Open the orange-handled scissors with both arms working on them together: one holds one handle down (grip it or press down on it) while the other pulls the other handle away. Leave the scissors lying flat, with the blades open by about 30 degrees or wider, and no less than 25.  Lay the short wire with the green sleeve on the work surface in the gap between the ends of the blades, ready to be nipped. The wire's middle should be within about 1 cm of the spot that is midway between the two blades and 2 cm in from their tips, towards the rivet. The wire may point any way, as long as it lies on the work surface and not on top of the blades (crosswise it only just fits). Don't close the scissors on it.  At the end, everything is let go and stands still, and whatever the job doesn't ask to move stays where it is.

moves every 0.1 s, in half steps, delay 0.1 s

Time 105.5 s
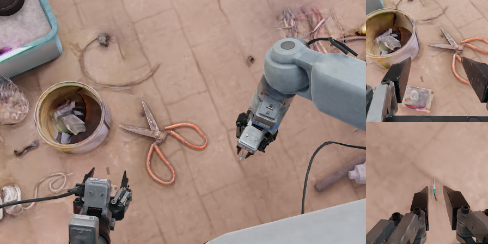C578 R539798293478588458410499544019e616684279 L469753280506569572599503490061e447667143

R500522498
R501516496
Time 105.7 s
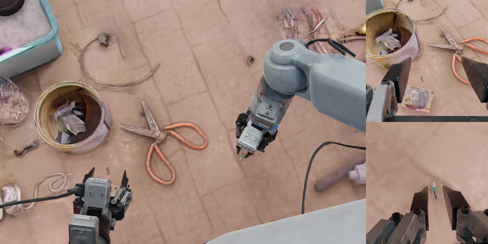C578 R539800293478588459410498544019e615685279 L469753280506569572599503490061e447667143

R501510496498498500481
R501506496498498500481
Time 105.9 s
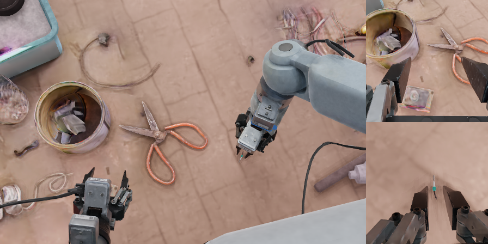C578 R539801293478588458410499544015e615685279 L469753280506569572599503490061e447667143

R500504498500500500489
hold
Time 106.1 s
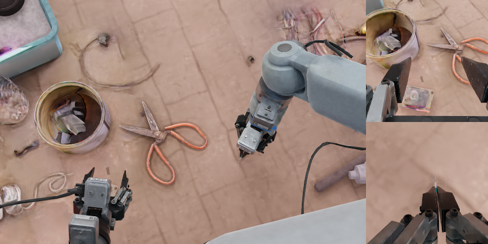C578 R539801292479588458410499543003e614686279 L469753280506569572599503490061e447667143

hold
hold
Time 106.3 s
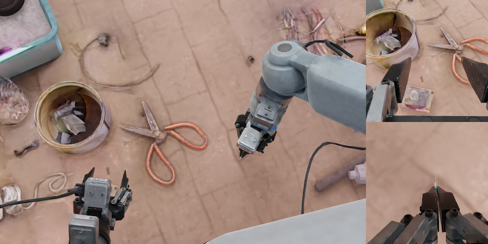C578 R539801293479588458410499543003e614686279 L469753280506569572599503490061e447667143

R502492499
R502484500
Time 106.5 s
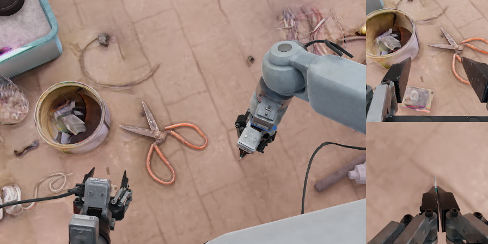C578 R539801292479588458410499543003e614685279 L469753280506569572599503490061e447667143

R475478509500508500498
R448476519500516502498
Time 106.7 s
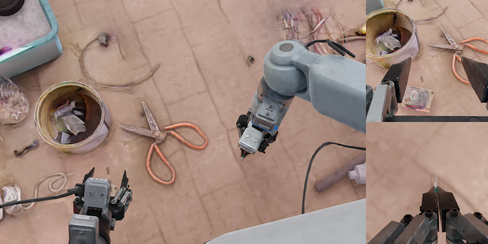C578 R539800293479588458410499544003e615685279 L469753280506569572599503490061e447667143

R413476531500524502498
R396480542502530500498
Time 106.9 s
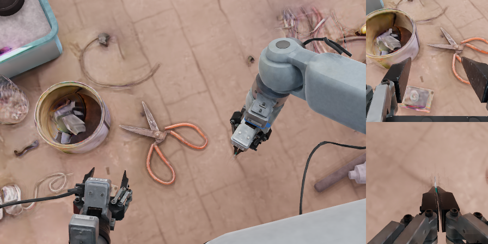C578 R533798294476588459414499551003e613686280 L469753280506569572599503490061e447667143

R385484543501532502498
R389488544500532502498
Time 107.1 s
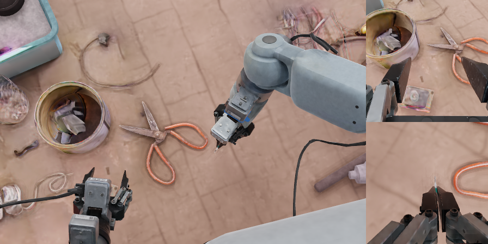C578 R522796298471588463420499560003e608688280 L469753280506569572599503490061e447667143

R391490545500532502498
R391492547502532500497
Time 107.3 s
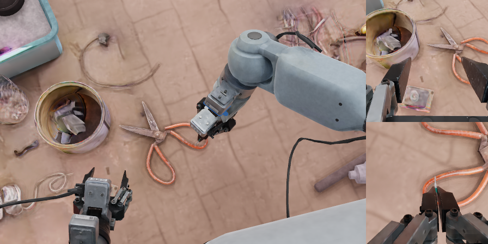C578 R511795302467588466427499569003e601690281 L469753280506569572599503490061e447667143

R393494545500532500497
R391494545500532502497
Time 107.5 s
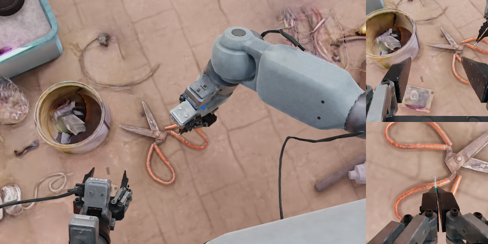C578 R500795306463588470436499577003e594692282 L469753280506569572599503490061e447667143

R402498543500532500497
R411502537500528500497
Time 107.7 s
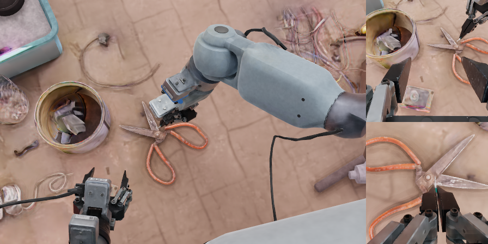C578 R489794311460588475445499583004e587693282 L469753280506569572599503490061e447667143

R434506528500520500497
R454508522500516500497
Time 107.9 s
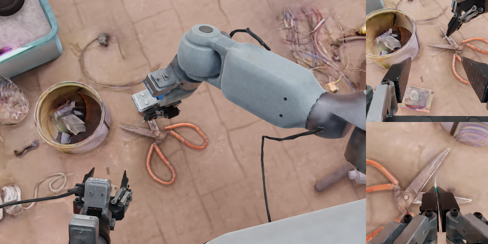C578 R481795313458588479452499588004e580694282 L469753280506569572599503490061e447667143

R480506514500510500497e483492510
R492502506e497492512
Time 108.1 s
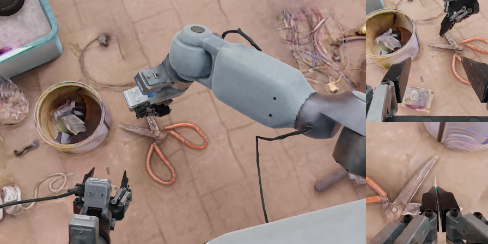C578 R477796315457588480457499590004e577694282 L469753280506569572599503490061e447667143

R504502507
R503500505
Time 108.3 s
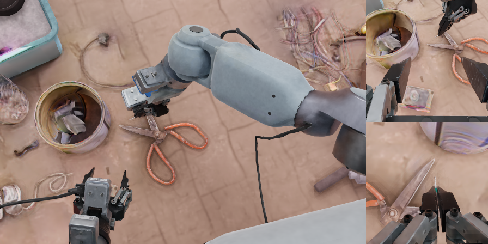C578 R476796315457588481457499590004e576693283 L469753280506569572599503490061e447667143

hold
hold
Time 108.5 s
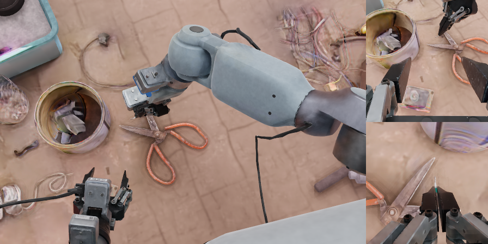C578 R477796315457588481457499590004e577693283 L469753280506569572599503490061e447667143

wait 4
R499508498
R499516496
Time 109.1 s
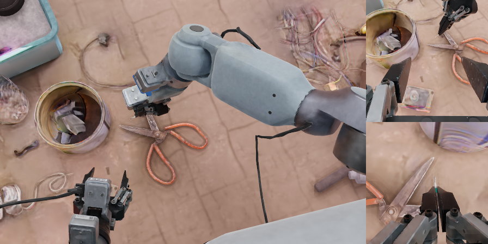C578 R477796316457588481458498591004e576693283 L469753280506569572599503490061e447667143

R499524494
R499528494
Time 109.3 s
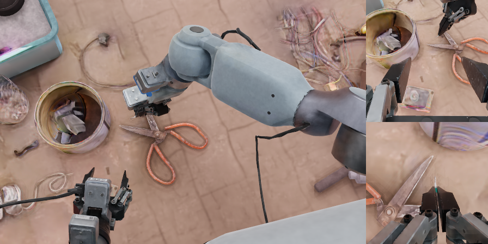C578 R477797316456588481458498591004e576693283 L469753280506569572599503490061e447667143

R501524494
R501518494e491492510
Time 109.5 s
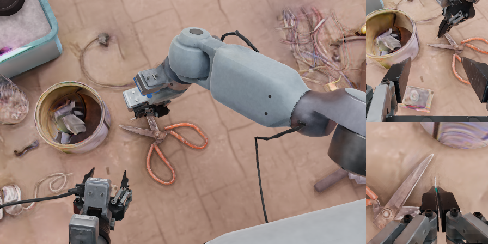C578 R477800316456588481458498591004e574693283 L469753280506569572599503490061e447667143

R499508496500498500514e497492512
R504504501500498498514
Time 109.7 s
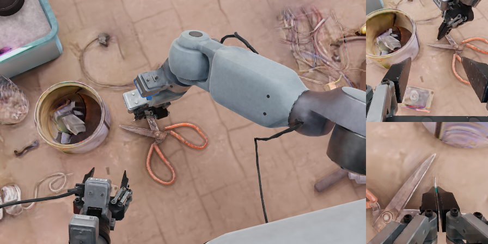C578 R476801315456588481458499591004e574693284 L469753280506569572599503490061e447667143

R503502503500500500512
hold
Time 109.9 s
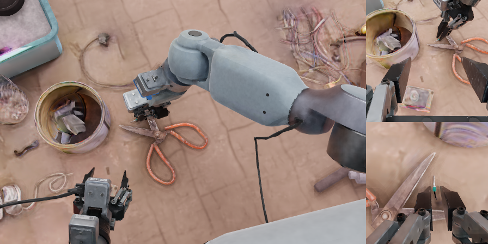C578 R476801315456588481457498590014e574692284 L469753280506569572599503490061e447667143

hold
hold
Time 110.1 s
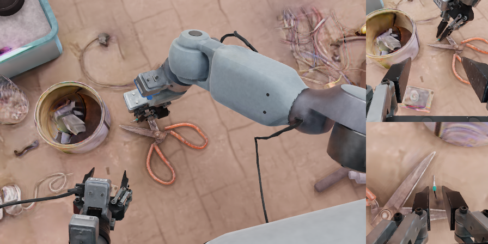C578 R477801315456588481457498590017e574692284 L469753280506569572599503490061e447667143

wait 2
R500488498
R500474498
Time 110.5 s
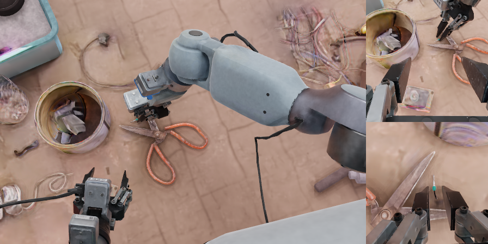C578 R477801315456588481457498590017e574692284 L469753280506569572599503490061e447667143

R503446503
R505424505
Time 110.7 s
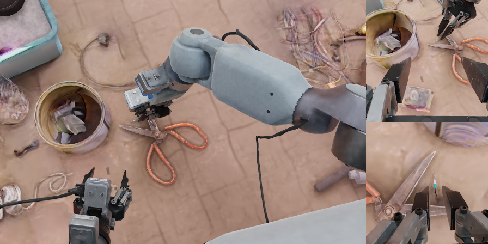C578 R478798316457588481458499591017e577692285 L469753280506569572599503490061e447667143

R524408520501498502515
R539400534501498502515
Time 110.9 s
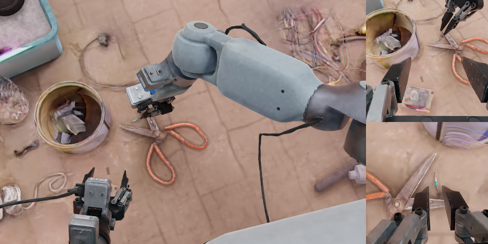C578 R480791316457588480458500591019e582691286 L469753280506569572599503490061e447667143

R561408549502500500530
R566416550501500502522e572462527
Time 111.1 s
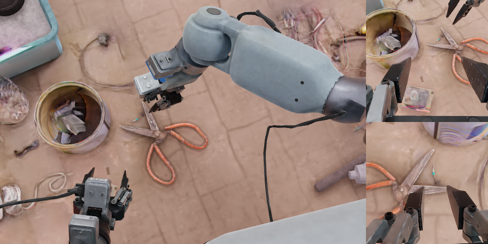C578 R486782320457588480457500590032e589689288 L469753280506569572599503490061e447667143

R556438542501500502524e557466521
R544458533502498500514
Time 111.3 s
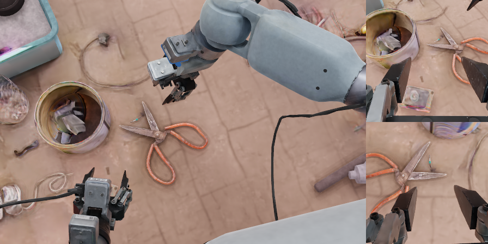C578 R493775325457588481458499591049e596685290 L469753280506569572599503490061e447667143

R518478512500498500508
R504490507
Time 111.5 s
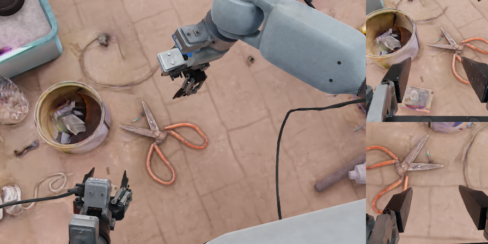C578 R497772327457588481457499590059e599683291 L469753280506569572599503490061e447667143

R496494499
R496496499
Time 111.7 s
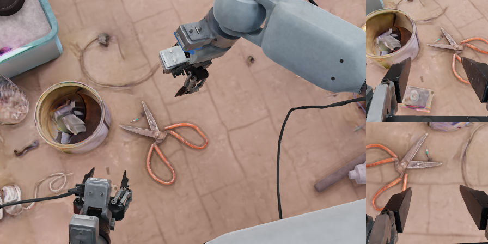C578 R497771328457588481457499590060e600683292 L469753280506569572599503490061e447667143

R496496499
hold
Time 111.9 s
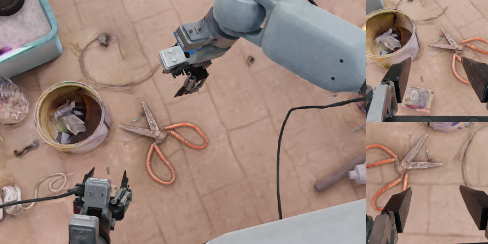C578 R497771328457588481457499590060e600683292 L469753280506569572599503490061e447667143

hold
hold
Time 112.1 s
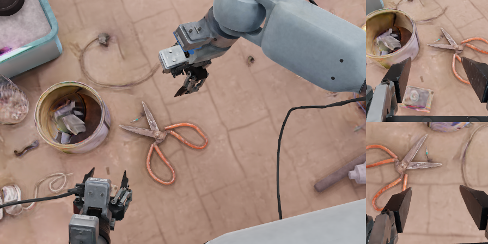C578 R497771328457588481457499590060e600683292 L469753280506569572599503490061e447667143

hold
hold
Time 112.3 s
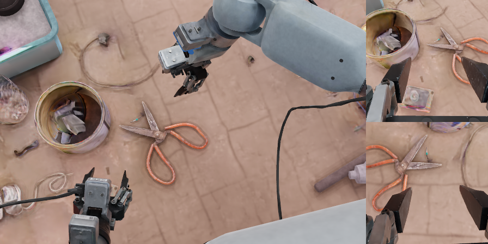C578 R497771328457588481457499590060e600683292 L469753280506569572599503490061e447667143

hold
hold
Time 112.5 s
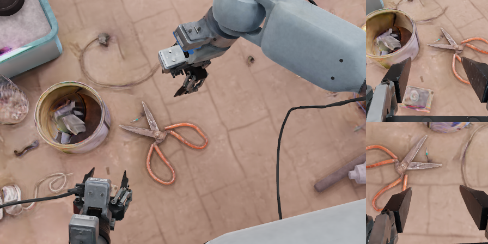C578 R497771328457588481457499590060e600683292 L469753280506569572599503490061e447667143

hold
hold
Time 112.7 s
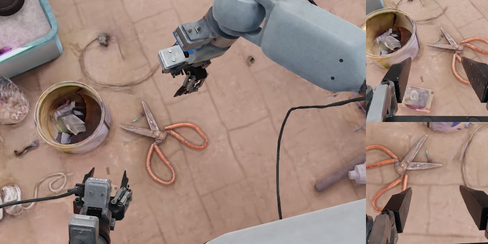C578 R497771328457588481457499590060e600683292 L469753280506569572599503490061e447667143

done
